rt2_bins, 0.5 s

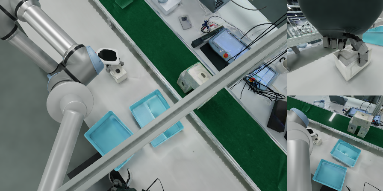R -25 -11 135, 31 95 3, -95 30 7, 96, tips 39 54 200, 47 167 207, 32 113 125, 3 132 142, -23 143 118. L 291 633 73, 1 -27 -96, 100 8 -2, 89, tips -28 64 201, -36 168 209, -19 114 124, -3 124 104, 16 127 84. Camera 152 3 1516, 14 23 -96, 86 -51 0

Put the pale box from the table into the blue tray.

0 128 128 128 128 128 128 0 128 128 128 128 128 128 128 128 128 128 128 128 128 128 128 128 128 128 129 128 128 112 130 133 128 131 123 127 128 128 128 128 128 128 128 128 128
